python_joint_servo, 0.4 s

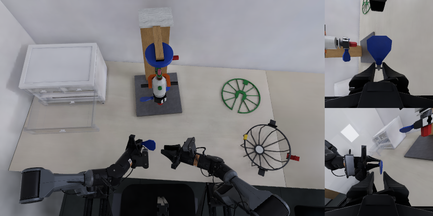R joints 30 68 -15 -52 -46 70, 154 -23 201, 28 92 -25, 71 -38 -60, 23. L joints -81 66 -27 64 43 -27, 183 94 163, 69 -30 -66, -70 -5 -72, 18. Camera -6 -3 1088, 37 0 -93, 6 -100 2
right.servo_j([0.523, 1.194, -0.263, -0.908, -0.811, 1.221])
right.gripper.move(0.023)
left.servo_j([-1.409, 1.154, -0.473, 1.115, 0.748, -0.463])
left.gripper.move(0.018)

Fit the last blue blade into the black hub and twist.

right.servo_j([0.521, 1.201, -0.263, -0.907, -0.824, 1.219])
right.gripper.move(0.024)
left.servo_j([-1.433, 1.119, -0.464, 1.198, 0.737, -0.463])
left.gripper.move(0.000)
